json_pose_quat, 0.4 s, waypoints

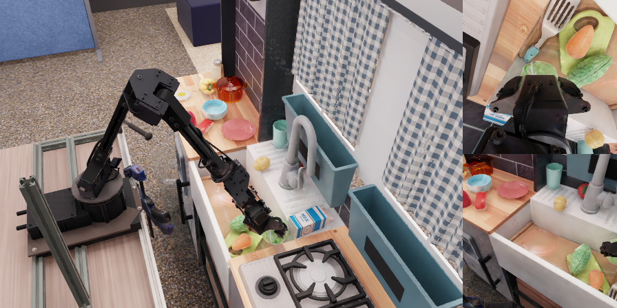R 333 -145 0, 45 8 -89, -51 84 -18, 53. Camera 55 -650 742, 25 69 -68, 94 -34 0
{"arm": {"position": [0.333, -0.145, 0.000], "rotation": [0.231, -0.281, 0.931, -0.026], "gripper": 0.053}}

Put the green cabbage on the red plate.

{"arm": {"position": [0.324, -0.064, 0.071], "rotation": [0.165, -0.424, 0.879, -0.144], "gripper": 0.039}}
